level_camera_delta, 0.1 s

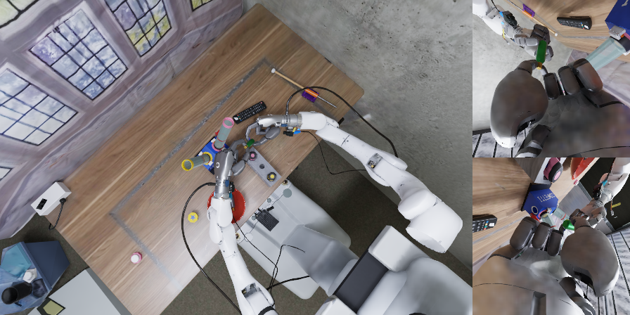R 66 964 234, -60 26 -76, 78 -4 -63, 17, tips -44 -148 234, -43 -175 234, -17 -140 135, 2 -140 134, 18 -144 125. L 46 921 208, 70 38 60, -59 -17 79, 8, tips -54 156 223, -54 172 223, -28 144 137, -6 147 132, 11 152 128. Camera 1123, 0 98 17, 100 0 0

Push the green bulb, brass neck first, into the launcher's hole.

R500500500500500500483i500500500r500500500 L500500500500500500526t499498501i499502501l500500500
